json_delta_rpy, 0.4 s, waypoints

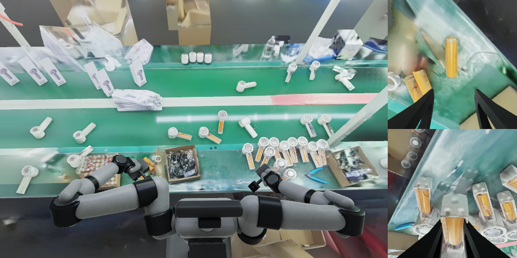R 249 -353 104, 24 -34 -91, 81 59 0, 23. L 261 316 106, -1 0 -100, -69 73 1, 47. Camera -100 47 1196, 51 -1 -86, -1 -100 1

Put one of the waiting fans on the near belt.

{"right": {"position": {"x": 34.4, "y": 40.8, "z": 9.6}, "rotation": {"roll": -0.3, "pitch": 0.3, "yaw": 2.5}, "grip": 0.00}, "left": {"position": {"x": -0.1, "y": -0.1, "z": 0.1}}}
